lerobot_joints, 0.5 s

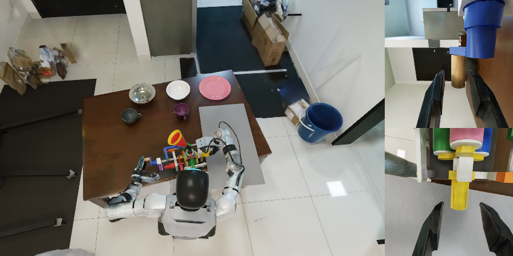R joints -82 -32 73 56 14 -2 85, 349 -76 115, -11 34 -93, 95 30 0, 49. L joints 10 66 -40 -6 24 12 49, 270 268 124, 99 -11 -1, -1 2 -100, 31. Camera -181 -16 1235, 51 3 -86, 7 -100 0
{"right_j1.pos": -82.0, "right_j2.pos": -32.1, "right_j3.pos": 72.7, "right_j4.pos": 56.2, "right_j5.pos": 13.9, "right_j6.pos": -2.3, "right_j7.pos": 85.4, "right_grip.pos": 61, "left_j1.pos": 9.7, "left_j2.pos": 65.9, "left_j3.pos": -39.9, "left_j4.pos": -5.6, "left_j5.pos": 23.7, "left_j6.pos": 12.2, "left_j7.pos": 48.7, "left_grip.pos": 39}

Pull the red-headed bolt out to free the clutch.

{"right_j1.pos": -82.0, "right_j2.pos": -32.1, "right_j3.pos": 72.7, "right_j4.pos": 56.2, "right_j5.pos": 13.9, "right_j6.pos": -2.3, "right_j7.pos": 85.4, "right_grip.pos": 61, "left_j1.pos": 18.3, "left_j2.pos": 67.8, "left_j3.pos": -39.8, "left_j4.pos": -10.6, "left_j5.pos": 25.1, "left_j6.pos": 14.6, "left_j7.pos": 54.6, "left_grip.pos": 40}
